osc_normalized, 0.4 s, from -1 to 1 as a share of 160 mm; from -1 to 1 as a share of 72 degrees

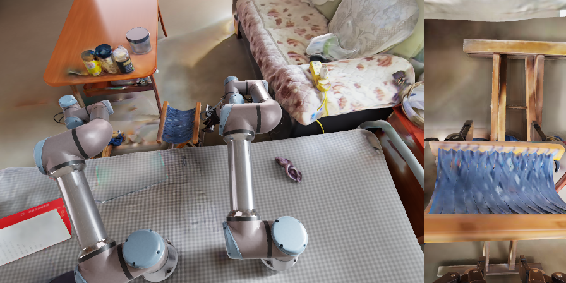R 707 13 264, 17 55 -82, 98 -19 8, 44. L 695 675 226, -9 0 -100, 3 100 0, 73. Camera -188 5 1401, 57 -2 -82, -8 -100 -3

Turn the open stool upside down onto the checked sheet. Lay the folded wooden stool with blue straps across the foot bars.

[-0.008, 0.304, -0.346, 0.225, -0.013, -0.035, 0.00, -0.021, 0.007, -0.416, 0.006, 0.047, 0.000, -0.65]
